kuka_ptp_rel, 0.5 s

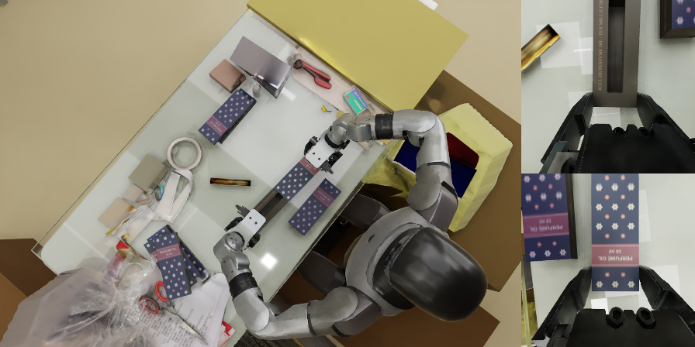R joints -46 -58 64 6 25 18 43, 246 -129 19, 4 46 -88, 100 -10 -1, 61. L joints -54 56 -69 24 -18 3 -57, 272 138 17, -5 -42 -91, -100 9 1, 56. Camera 239 115 1131, 9 -10 -99, -78 -63 -1

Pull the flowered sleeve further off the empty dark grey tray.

R: PTP_REL {A1 0.30, A2 -0.25, A3 -0.07, A4 -0.55, A5 -0.17, A6 0.08, A7 -0.63}
R: GRIP(76.3)
L: PTP_REL {A1 0.16, A2 0.02, A3 0.15, A4 0.72, A5 0.07, A6 -1.20, A7 -0.36}
L: GRIP(73.8)
